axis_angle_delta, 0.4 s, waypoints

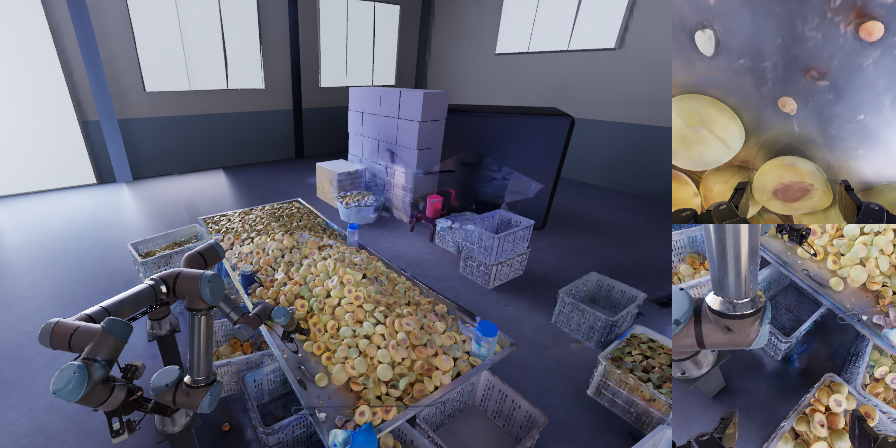R -8 -600 786, 45 19 -87, 65 -74 17, 87. L 630 -147 427, 46 33 -82, -59 81 0, 73. Camera 106 -1429 1685, 45 79 -41, 87 -50 0

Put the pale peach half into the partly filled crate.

right position: 0.0 0.0 0.0; gripper: 8.8
left position: 0.4 0.3 -0.5; rotation: -0.63 -0.73 0.27 0.1
